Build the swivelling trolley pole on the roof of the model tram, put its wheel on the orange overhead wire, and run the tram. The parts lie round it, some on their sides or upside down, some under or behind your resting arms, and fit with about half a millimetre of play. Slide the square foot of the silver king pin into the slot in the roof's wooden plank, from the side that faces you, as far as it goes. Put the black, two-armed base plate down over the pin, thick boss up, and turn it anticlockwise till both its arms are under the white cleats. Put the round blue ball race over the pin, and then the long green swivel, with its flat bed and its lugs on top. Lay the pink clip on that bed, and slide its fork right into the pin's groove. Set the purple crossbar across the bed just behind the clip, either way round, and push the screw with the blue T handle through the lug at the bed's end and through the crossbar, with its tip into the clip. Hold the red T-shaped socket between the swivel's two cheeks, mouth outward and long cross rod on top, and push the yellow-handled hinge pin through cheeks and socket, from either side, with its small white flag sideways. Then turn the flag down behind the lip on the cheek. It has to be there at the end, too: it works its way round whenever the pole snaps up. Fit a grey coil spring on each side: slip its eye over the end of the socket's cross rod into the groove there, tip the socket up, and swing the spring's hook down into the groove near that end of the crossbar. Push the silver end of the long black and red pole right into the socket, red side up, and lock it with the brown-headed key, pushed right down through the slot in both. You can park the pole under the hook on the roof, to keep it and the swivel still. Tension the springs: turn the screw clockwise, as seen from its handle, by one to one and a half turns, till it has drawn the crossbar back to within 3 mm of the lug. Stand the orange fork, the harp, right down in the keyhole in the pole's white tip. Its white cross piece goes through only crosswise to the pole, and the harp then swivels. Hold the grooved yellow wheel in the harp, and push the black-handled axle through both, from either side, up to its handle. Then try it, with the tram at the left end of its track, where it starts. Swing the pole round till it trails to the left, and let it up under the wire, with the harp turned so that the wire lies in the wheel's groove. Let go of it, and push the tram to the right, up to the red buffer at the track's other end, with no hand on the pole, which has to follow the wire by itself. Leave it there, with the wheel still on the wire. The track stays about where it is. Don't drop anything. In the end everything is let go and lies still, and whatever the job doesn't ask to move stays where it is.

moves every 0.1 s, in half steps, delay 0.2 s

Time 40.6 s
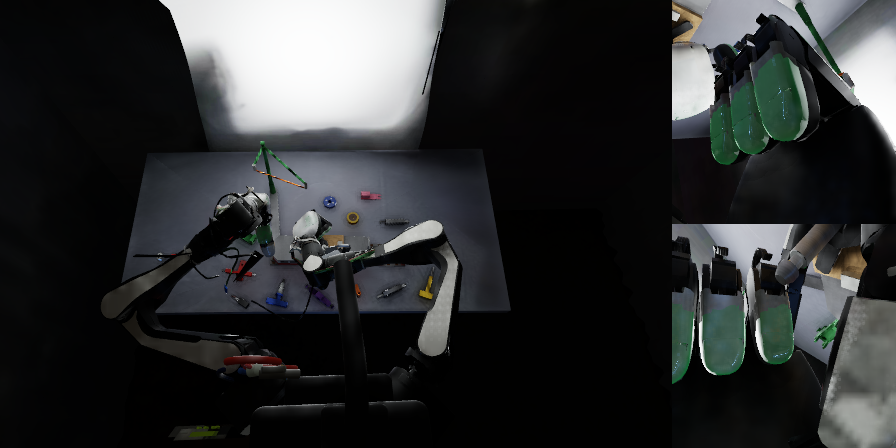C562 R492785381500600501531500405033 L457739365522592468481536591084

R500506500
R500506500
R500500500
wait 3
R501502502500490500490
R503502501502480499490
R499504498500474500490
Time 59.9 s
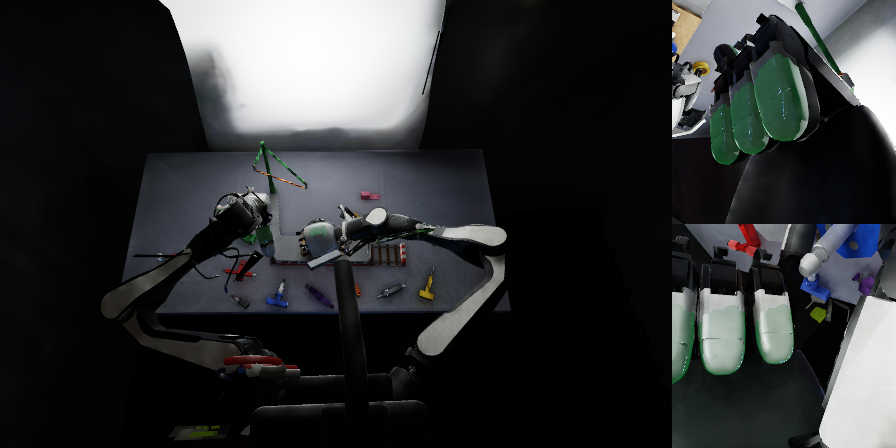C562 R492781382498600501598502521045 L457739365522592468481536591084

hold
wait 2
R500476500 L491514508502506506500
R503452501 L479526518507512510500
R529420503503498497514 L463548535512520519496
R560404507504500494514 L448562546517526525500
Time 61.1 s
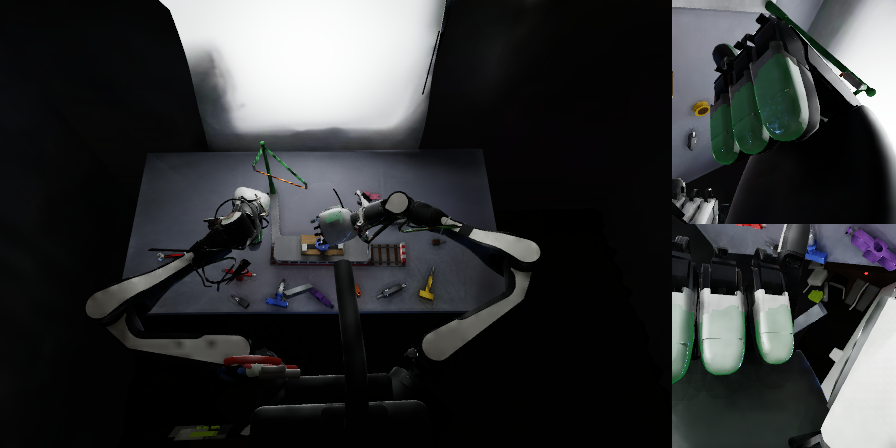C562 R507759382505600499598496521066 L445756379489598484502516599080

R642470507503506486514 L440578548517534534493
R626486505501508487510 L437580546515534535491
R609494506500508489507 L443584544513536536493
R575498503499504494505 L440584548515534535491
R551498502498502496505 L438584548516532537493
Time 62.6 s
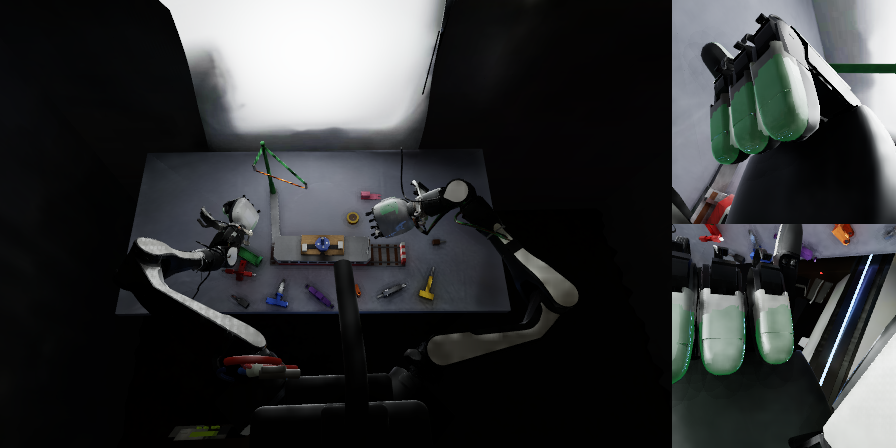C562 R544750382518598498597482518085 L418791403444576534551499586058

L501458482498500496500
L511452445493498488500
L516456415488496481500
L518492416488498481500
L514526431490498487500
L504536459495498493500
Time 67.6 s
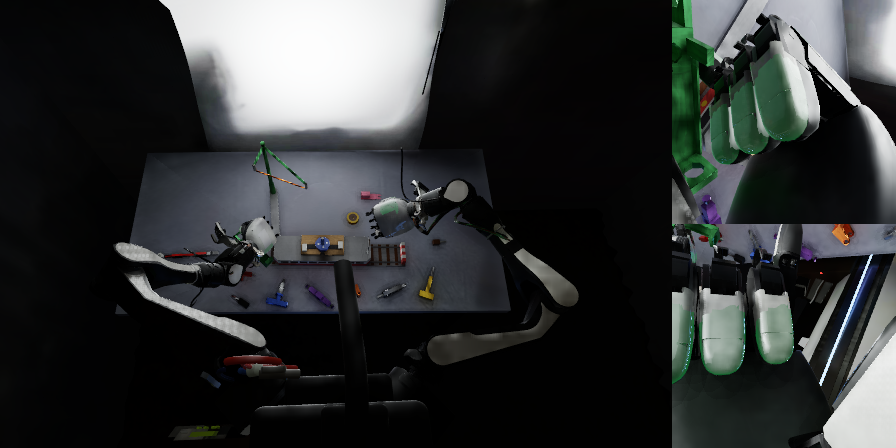C562 R544750382518598498597482518085 L439783380458586530567506574027

L612432472491548495490
L606438474493550494490
L605444475492550491490
L592454482494552492490
L586462487494552492490
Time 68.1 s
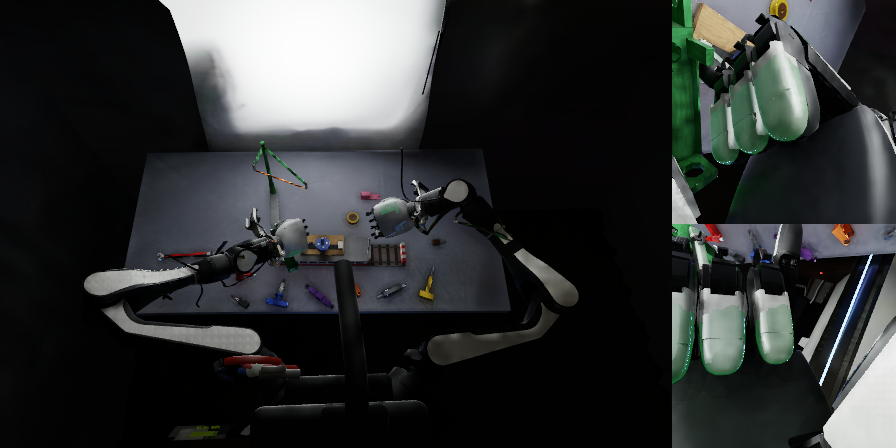C562 R544750382518598498597482518085 L465767374474589538591509541027

L570478496491550493490
L560488507492552497490
L543502514491550499490
L537510519491550499490
L531518522491550499490
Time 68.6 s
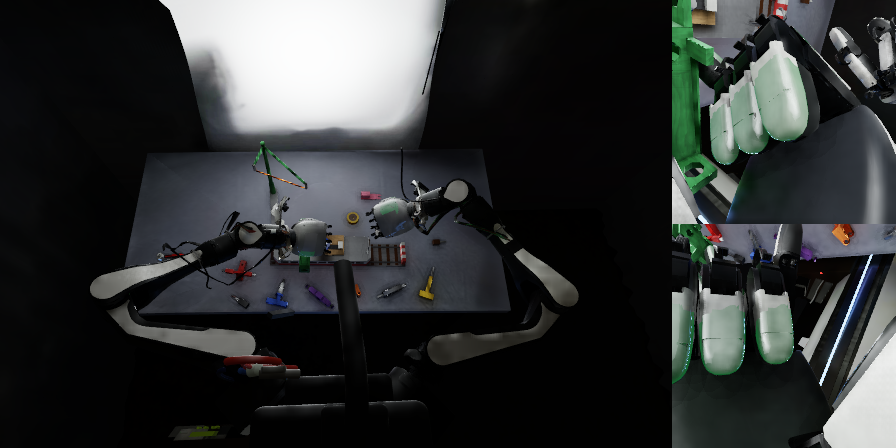C562 R544750382518598498597482518085 L482760373495591541600506499027

L529518522490550498490
L529520522490552498490
L531518522490552498490
L529516518490544498490
L528514514493536499490
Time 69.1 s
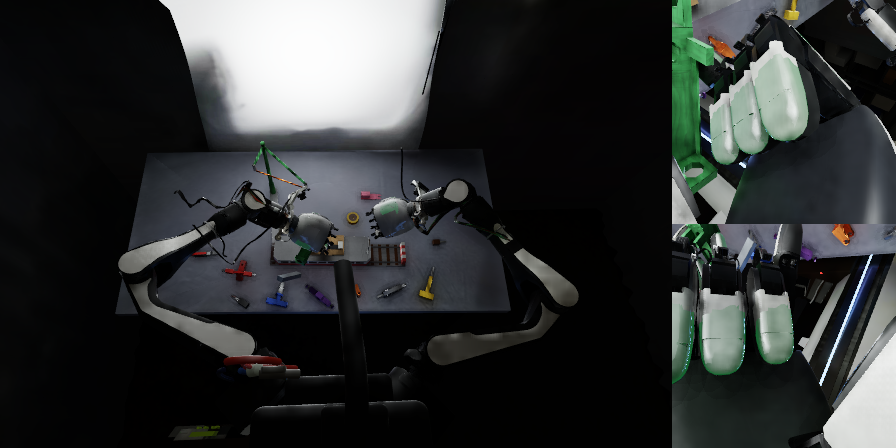C562 R544750382518598498597482518085 L487763378512593534591503458027

L522510510496526500490
L518508506496518500490
L512504502497510499490
L506502499
L506502498
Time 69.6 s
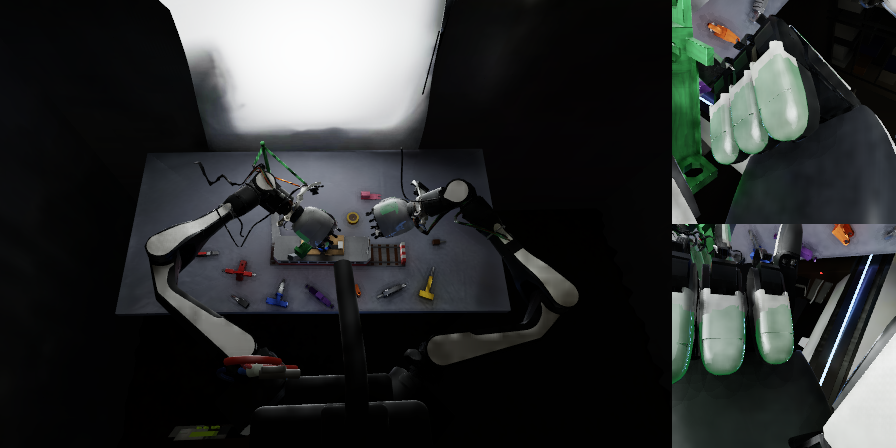C562 R544750382518598498597482518085 L491765381520594526579500439027

L504502498
L504502498
hold
hold
hold
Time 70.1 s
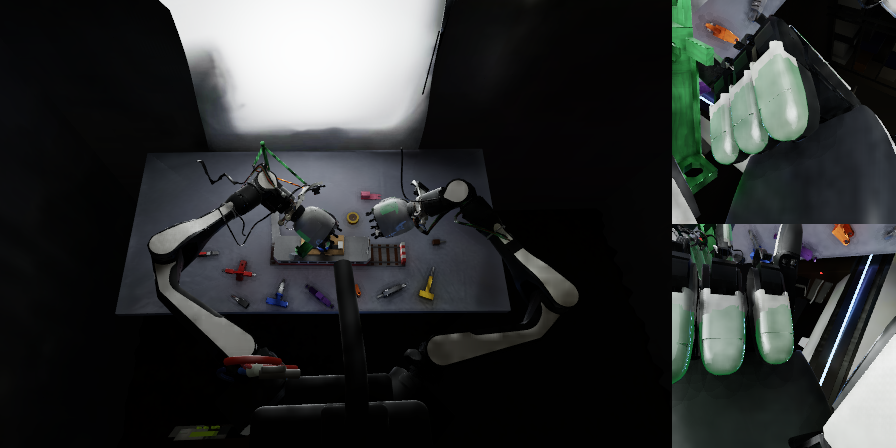C562 R544750382518598498597482518085 L491765381520594526578500438027

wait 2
L498502494
L496506491
L495508489502500499490
L493508490
L494504496
L496500500
hold
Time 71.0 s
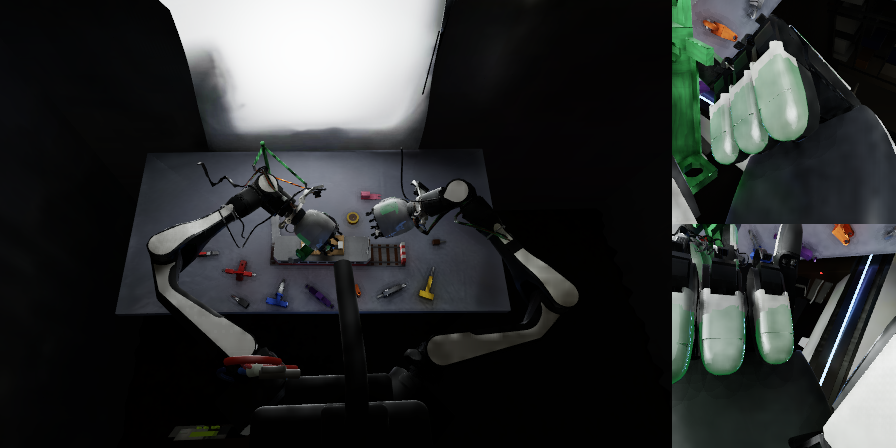C562 R544750382518598498597482518085 L492766379522594526577500436027

hold
L496500500
L493500499
L496500500
hold
hold
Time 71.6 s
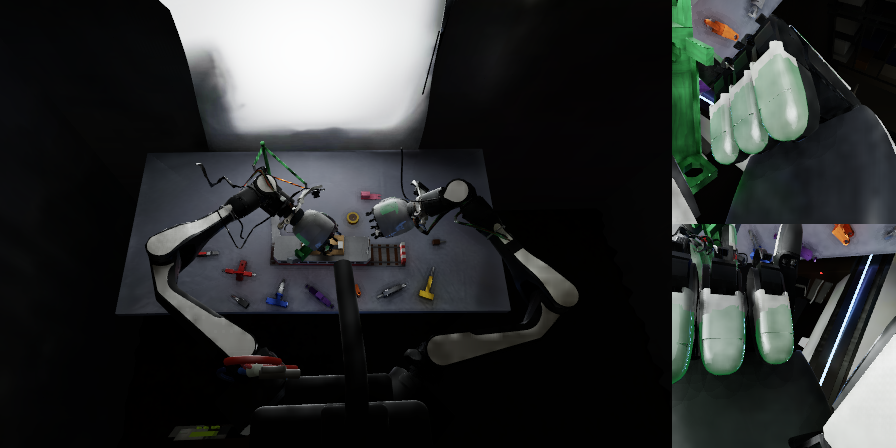C562 R544750382518598498597482518085 L491766379521594526578500437027

hold
L504500498
L506500499
L506500498
L504500498
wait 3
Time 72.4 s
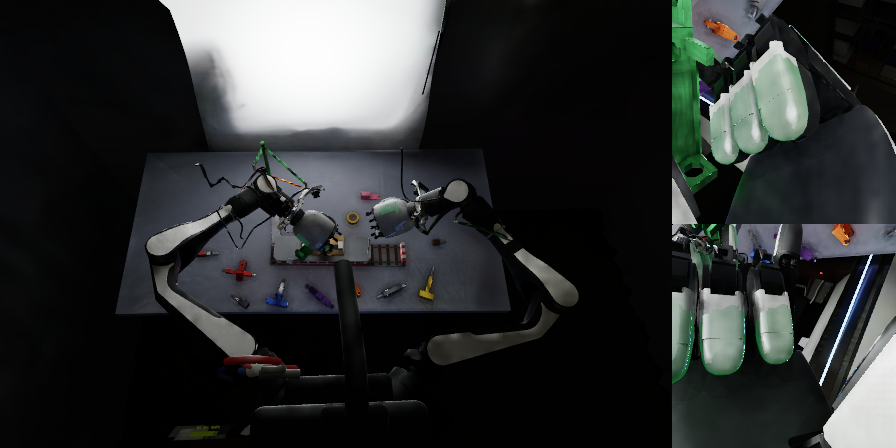C562 R544750382518598498597482518085 L491766379521594526578500437027

L502506499
L501512502
L498516501
L500512500
L501512502
L503512501
L502516499
L500516500
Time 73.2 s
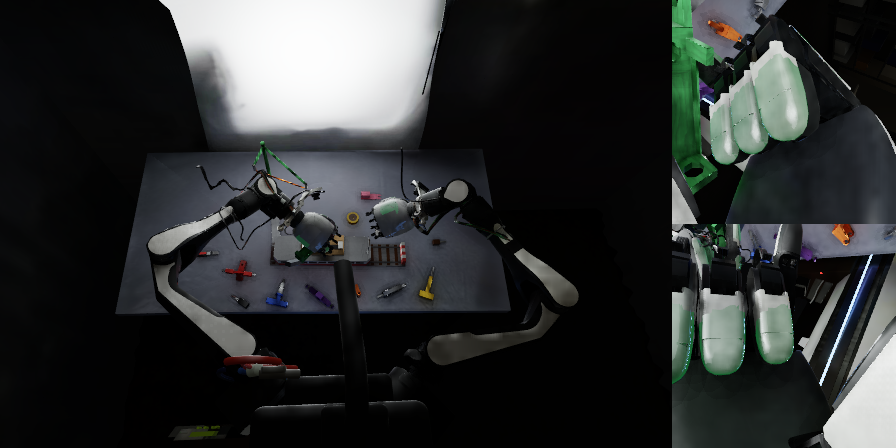C562 R544750382518598498597482518085 L491769379521594526578500437027

L501516502
L501516502
L501518502
L502518499
L502516499
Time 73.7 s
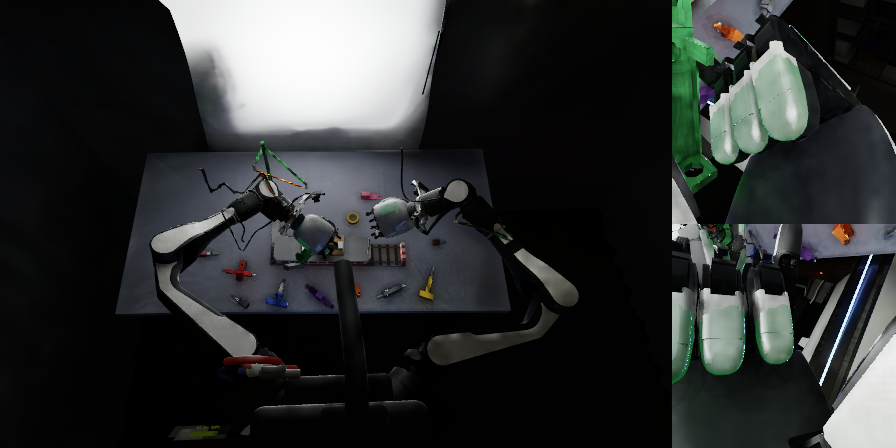C562 R544750382518598498597482518085 L491772379522594526578500437027

L501516502
L501516502
L503516501
L502510499
L502506499
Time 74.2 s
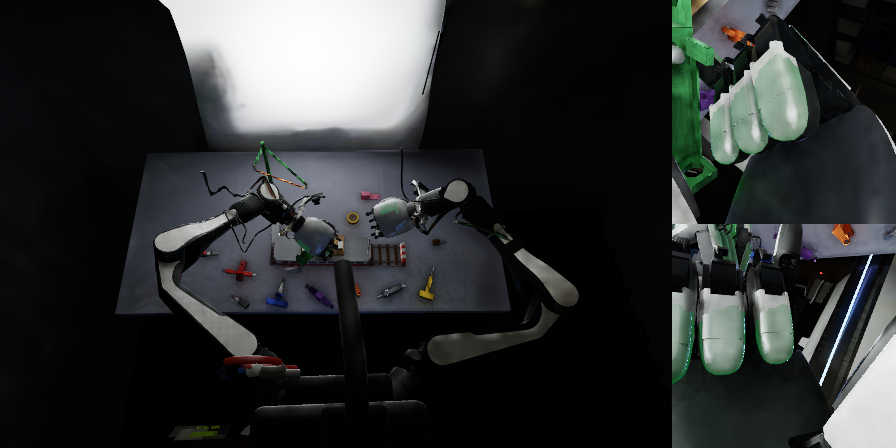C562 R544750382518598498597482518085 L491776379521594526578500437027

L500504500
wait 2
L500502500500500500520
L500502500500500500520
L500502500500500500517
L500500500500500500510
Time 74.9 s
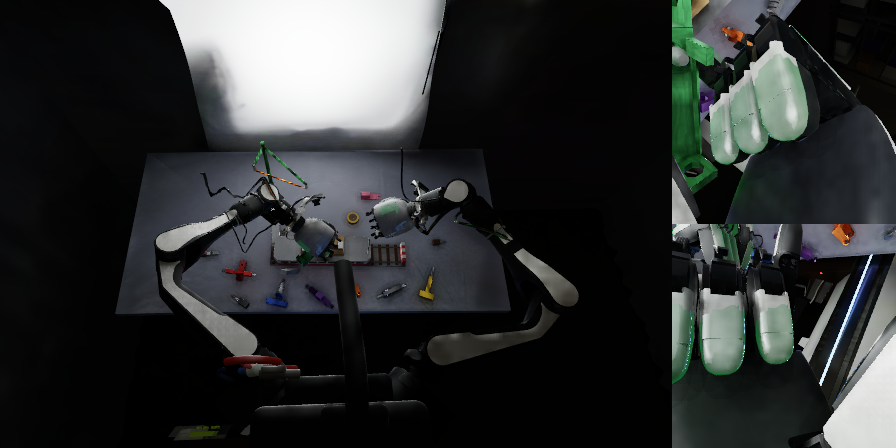C562 R544750382518598498597482518085 L492777379522594526578499437029

L501498502502500499507
L501498502502500499506
L500500500500500500505
L500500500500500500505
hold
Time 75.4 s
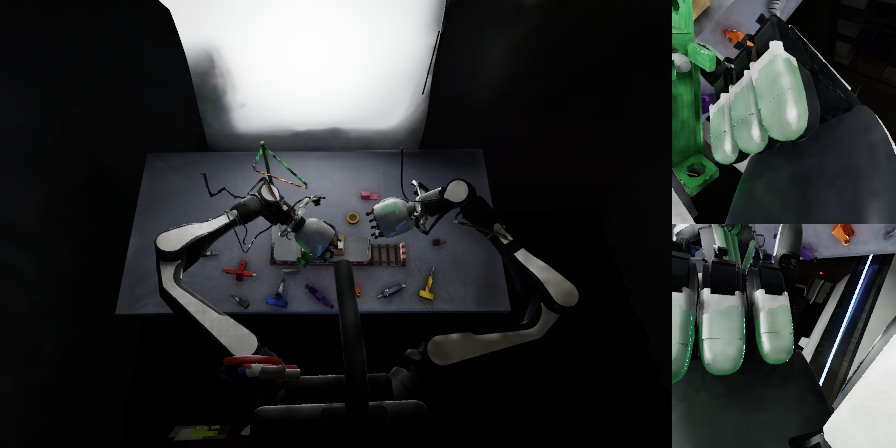C562 R544750382518598498597482518085 L492777379522594527578500437037

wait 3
R495508509499510503500 L498474501
R490518517498518505500 L496450502
R489530535495532509496 L488414507501496497508
R487538545492542512500 L477390512501490497508
R486544554492550512493 L444394531500474496517
R482546554492550512494 L419408544497460493516
R480548554492550512491 L396420551496452495524
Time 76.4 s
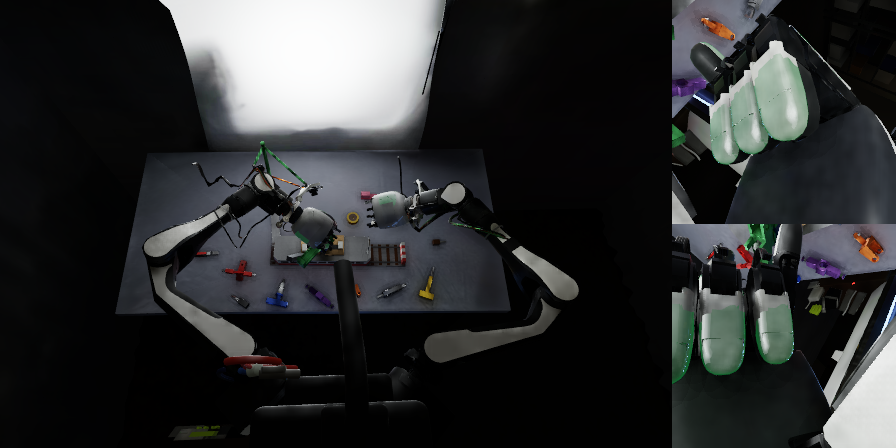C562 R542755389510599492599490494084 L490761380521594526581498441041

R480548554492550512493 L388422554497452497520
R480548554492550512491 L391420555498452494526
R480548554492548512494 L395420554497452493521
R477548553490548513492 L409432546498458494523
R477550553490550513494 L425442539498466494517
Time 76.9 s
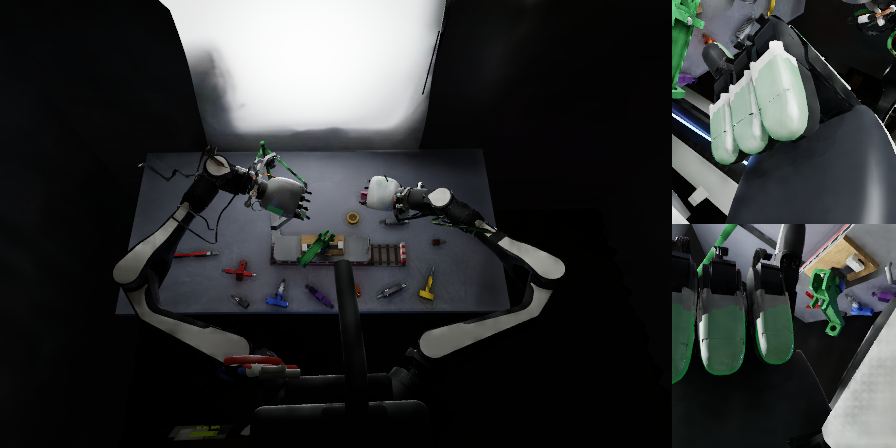C562 R539765402493599484588499453073 L468742390514595527596494474065

R475550552492548512491 L449460524498478496515
R475550552492548512494 L466472517501486497511
R472550551493548514491 L482488508502492499508
R473550553493548514494 L493494503502496499506
R473552553493548514491 L498500501500498500505
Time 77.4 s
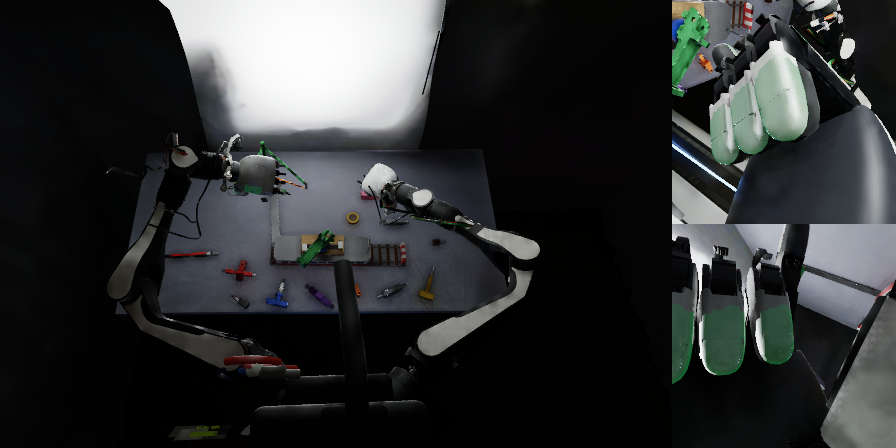C562 R536775414476596483564503423063 L455732397510596527599491495082

R472552551493548514494
R469552550493548514491
R467552549493548514493
R470546541494540511493
R471540534493532509500
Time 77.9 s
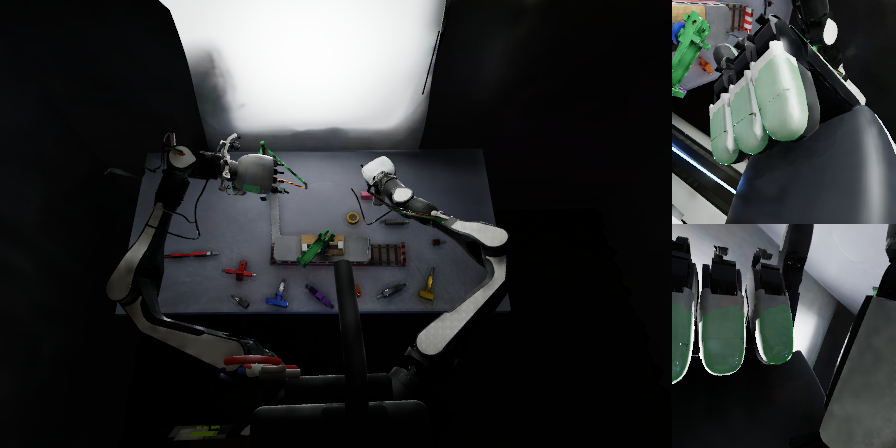C562 R533786429458590494521503402050 L454732397510596528600491496084

R476530521494522507500
R480520515498514505500
R485512506499506503500
R492506501
R496504500
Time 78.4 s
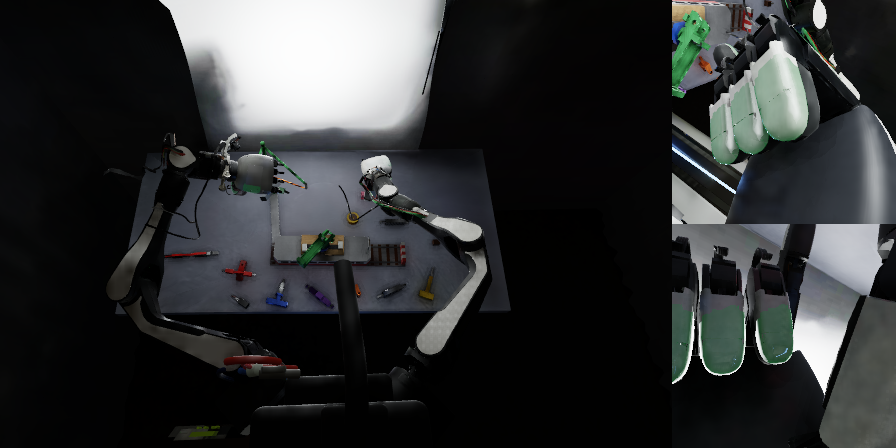C562 R530792436451587501500501400046 L454732397510596528600491496084

hold
hold
hold
hold
hold
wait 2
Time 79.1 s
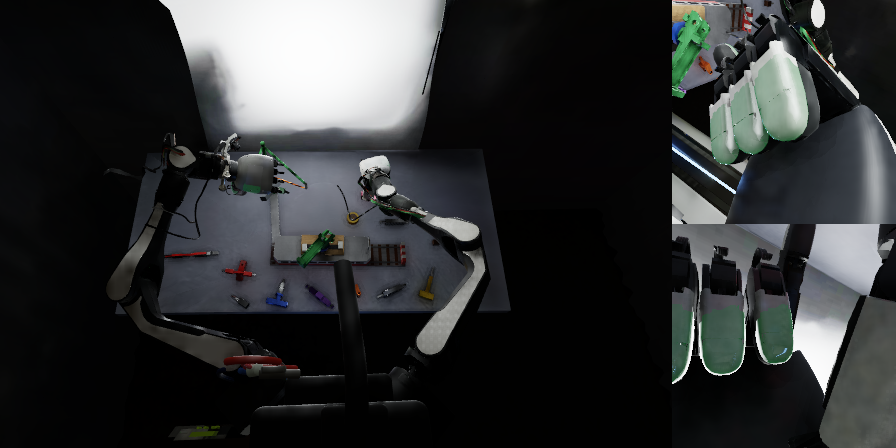C562 R529793436451587501499500400046 L454732397510596528600491496084

hold
R500506500500500500487
R500512500500498500487
R500516500500496500491
R498516501
R496516502
R496516502500496500500
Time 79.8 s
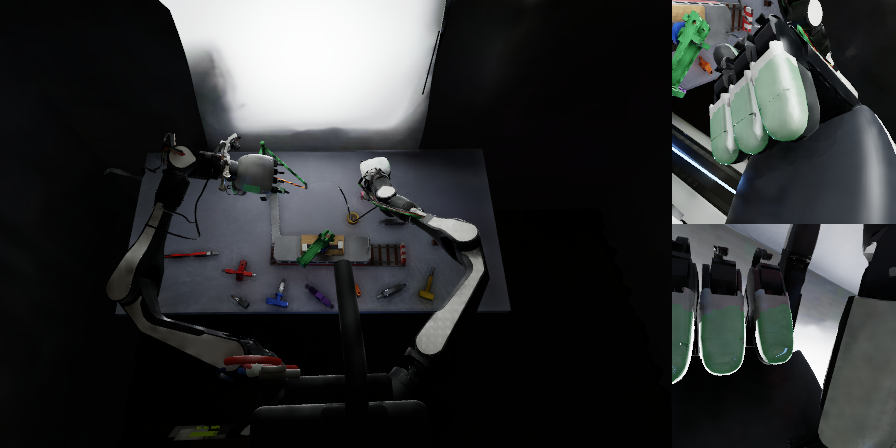C562 R529795436451587501499500400034 L454732397510596528600491496084

R496516500
R497516499
R497514499
R497514499
R497512499
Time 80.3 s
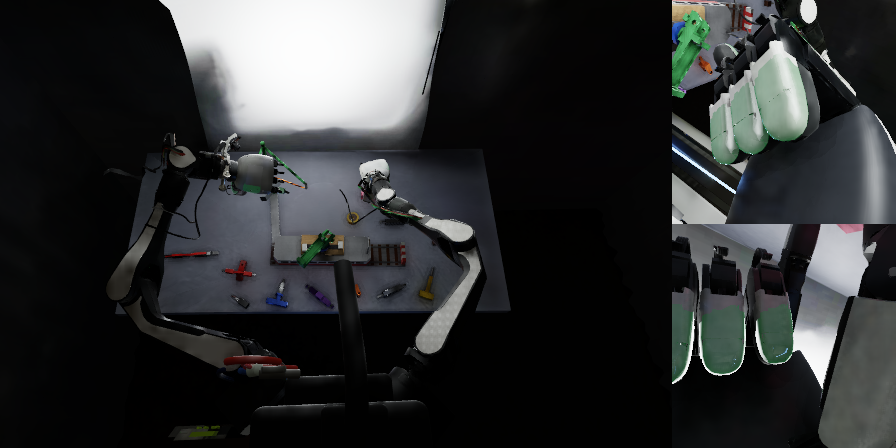C562 R529798436451587500501500400034 L454732397510596528600491496084

R497514499
R497508499
R497504499
R500500500
hold
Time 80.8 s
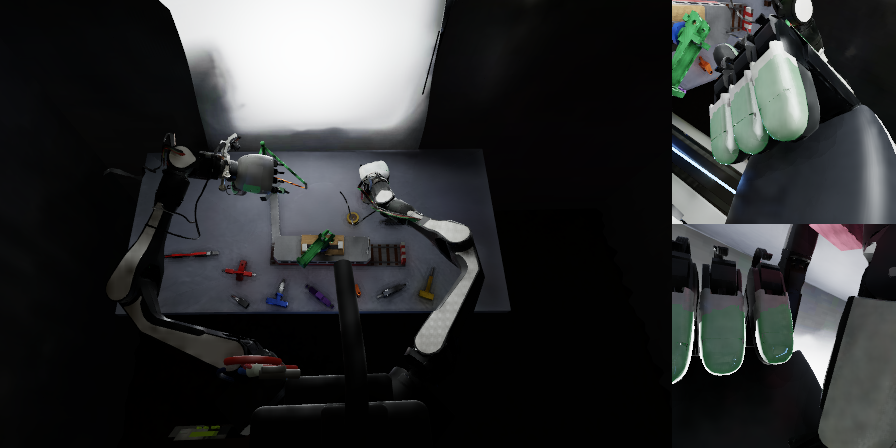C562 R529800436451587500501500400034 L454732397510596528600491496084

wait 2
R500502500500500500486
R499506498500500500486
R500506500500500500472
R500502500500500500480
R498500501500500500489
R497500499500500500490
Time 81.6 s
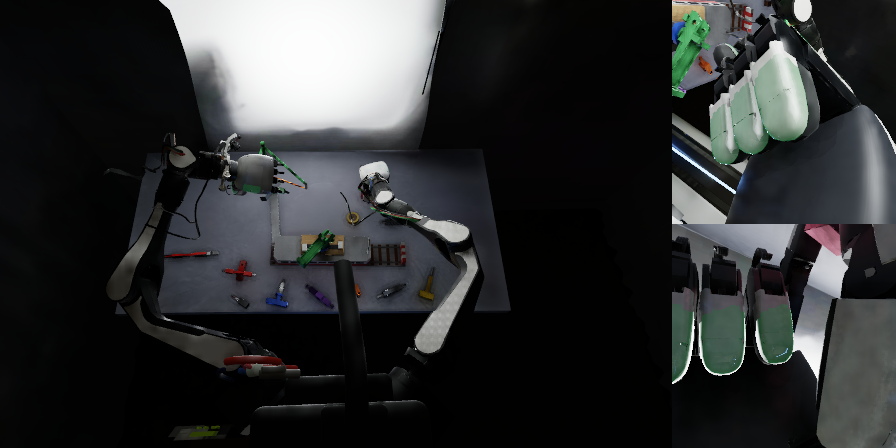C562 R529801436451587500501500400014 L454732397510596528600491496084

R497500499500500500490
R500482500
R501464502
R503456503
R505452507
R511468506
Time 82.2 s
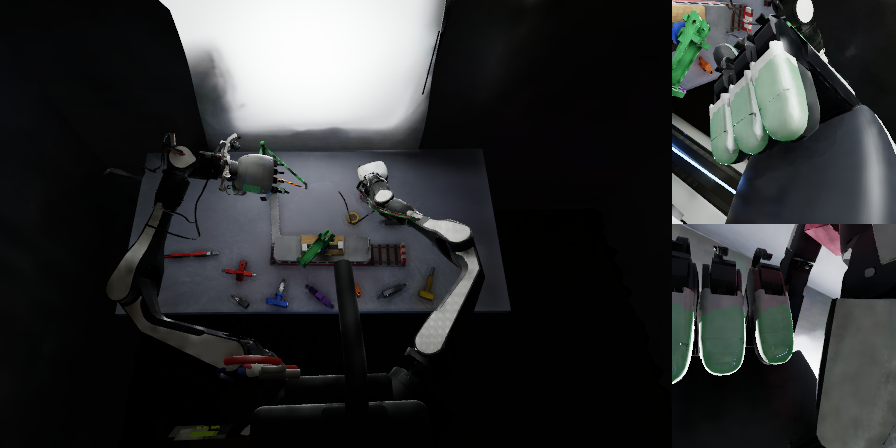C562 R528800435452588498502499400014 L454732397510596528600491496084

R511484504
R507494501
R504496500
R504496500
R505498502
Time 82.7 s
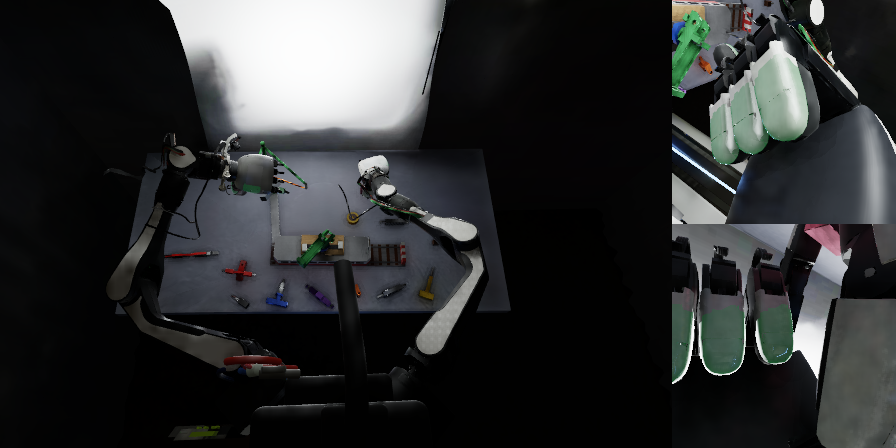C562 R528794436451587499502500400014 L454732397510596528600491496084

R505498502
hold
hold
hold
hold
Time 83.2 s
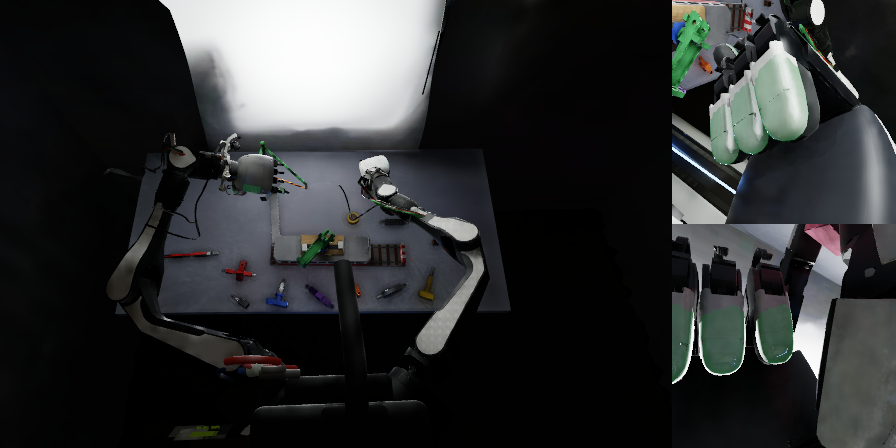C562 R529793436451587499502500400014 L454732397510596528600491496084

hold
R496478495
R494456492
R487412486
R486384482502498504490
R478372468502492506490
R471376454502488506490
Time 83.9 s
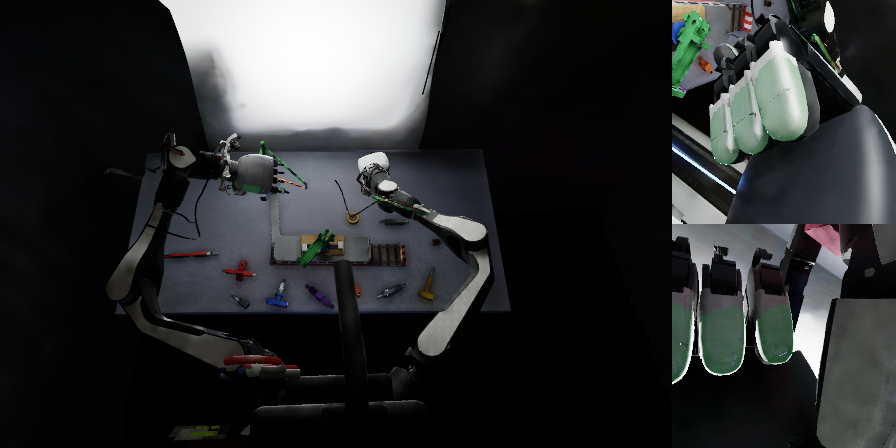C562 R527784434453588498504500400014 L454732397510596528600491496084

R453410426500476504490
R436438406500464504490
R427474390499458503490
R424494383498454501490
R424500383498452501490
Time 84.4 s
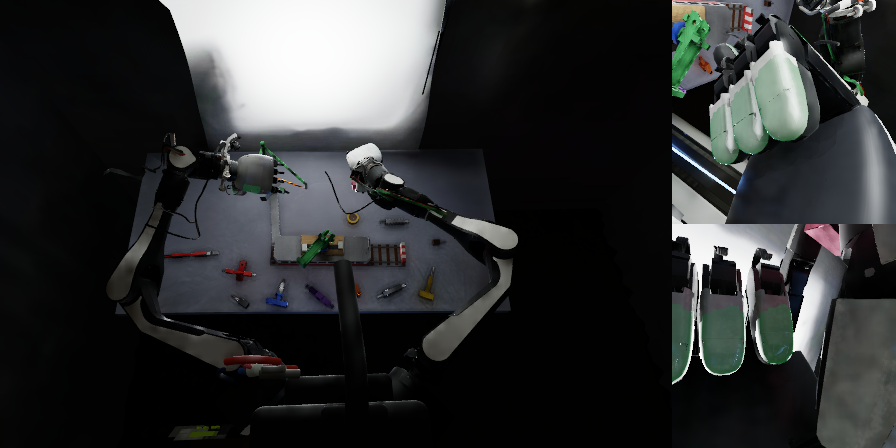C562 R519762422453588492519501402014 L454732397510596528600491496084

R422500383498454501490
R419498382498454501490
R414496380501452502490
R414500380499452503490
R418506381498452501490
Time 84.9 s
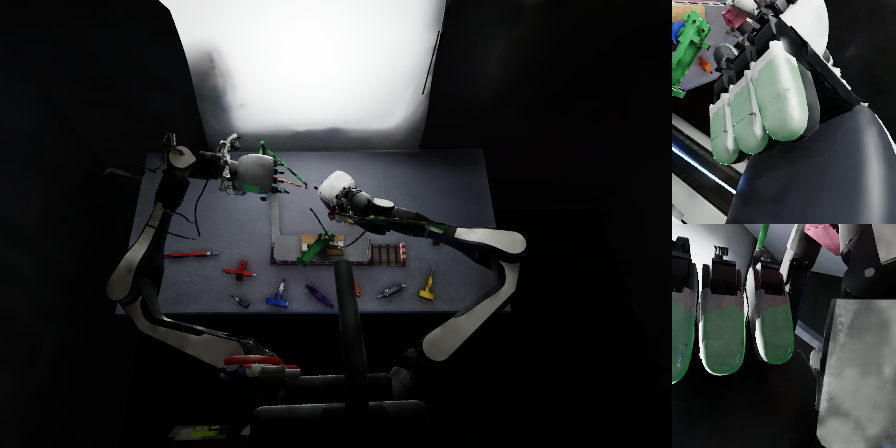C562 R499761393462588473557500418014 L454732397510596528600491496084

R431524399496464502490
R441540419498476501490
R465542450501486497490
R478532468501490497490
R488516483
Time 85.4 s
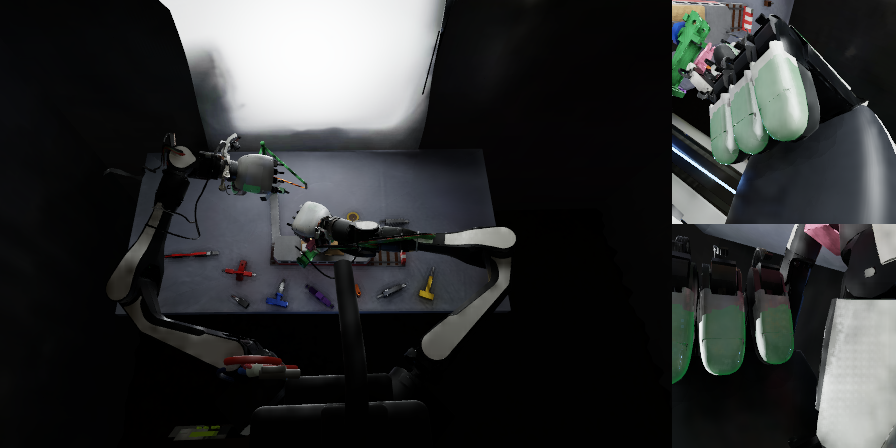C562 R485764372468587463577501436014 L454732397510596528600491496084

R494506492
R496502495
R496500495
R494500496
R494500496
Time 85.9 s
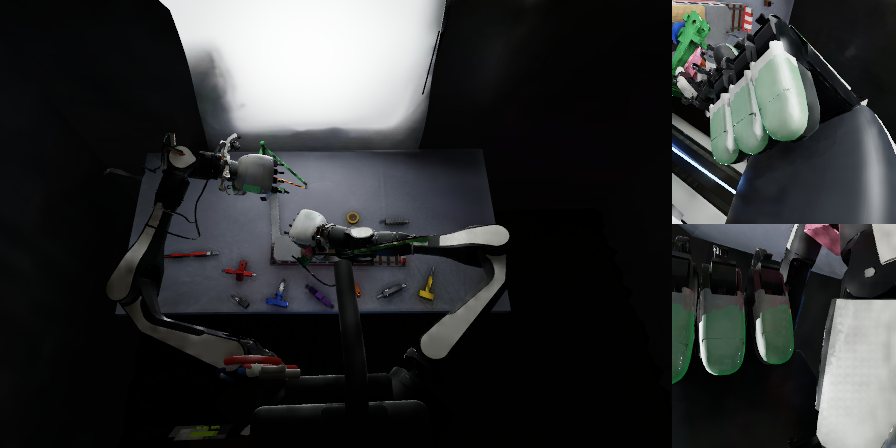C562 R484769369471588462579499438014 L454732397510596528600491496084

R497500497
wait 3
R498506501
R496512500500498500490
R496512500
R497510499
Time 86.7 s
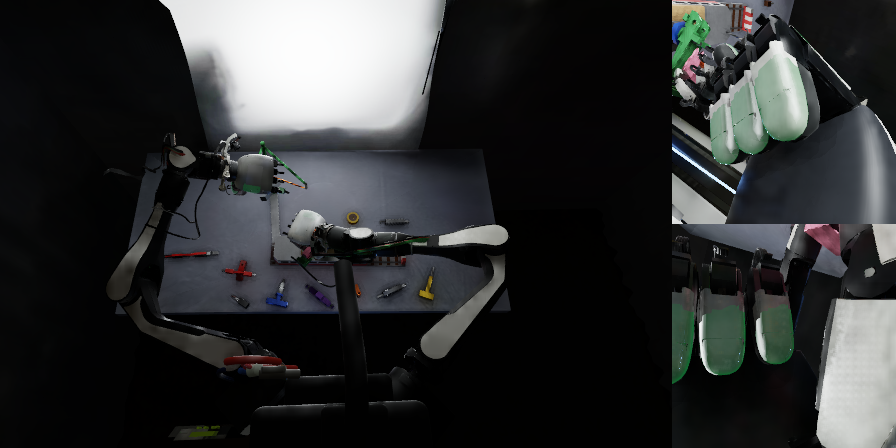C562 R483769368471588462579500439014 L454732397510596528600491496084

hold
hold
hold
hold
R501500502
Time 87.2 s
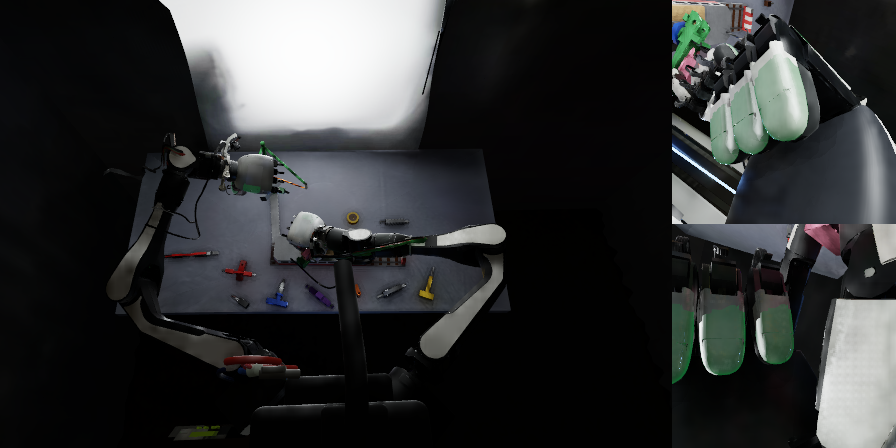C562 R482771368472588462580500440014 L454732397510596528600491496084

R503500503
R503500503
R503500503
hold
hold
R503500501
R504500500
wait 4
R499502498
R497506499
R497508499
R497510499
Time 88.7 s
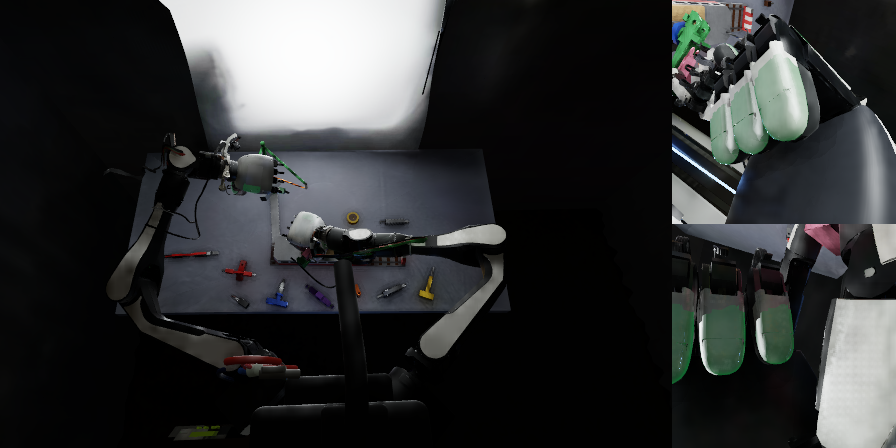C562 R482771368472588462580500440014 L454732397510596528600491496084

R497508499
R498508501
R497508499
R497512499
R500500500
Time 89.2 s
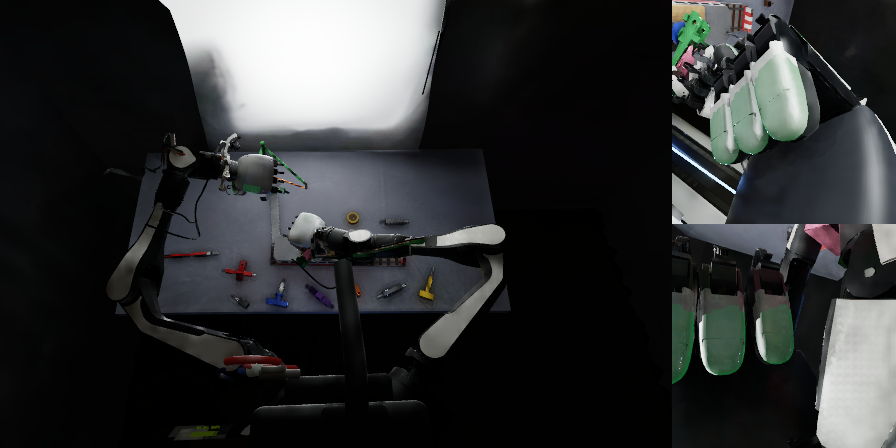C562 R483772368471588462580500440014 L454732397510596528600491496084

R500500500
hold
hold
hold
R499500503500504500490
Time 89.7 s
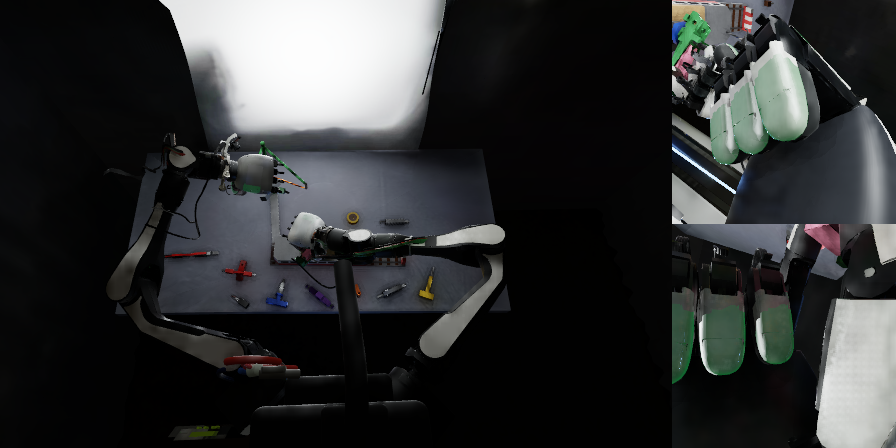C562 R482772368472588462580500440014 L454732397510596528600491496084

R500500504500508500490
R505500507502508499490
R508500509
R508500509
R508500509
R508500509
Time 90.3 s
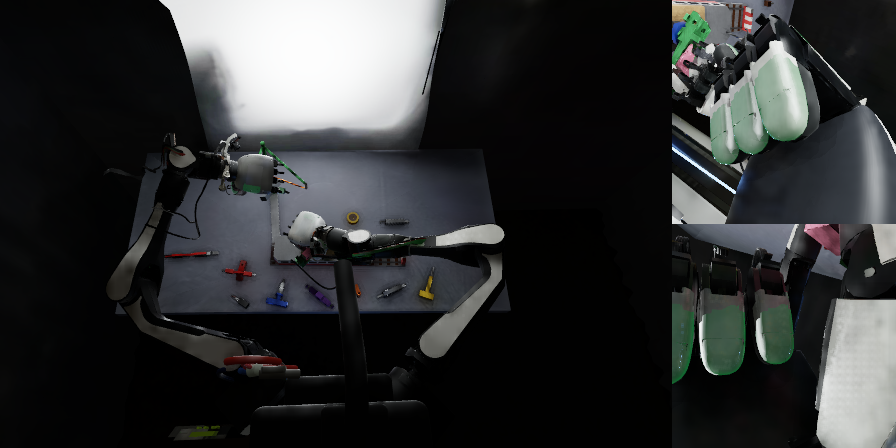C562 R482772369469588463578500437014 L454732397510596528600491496084

R512500512
R513500514
R513500516
R513500516
R513500516
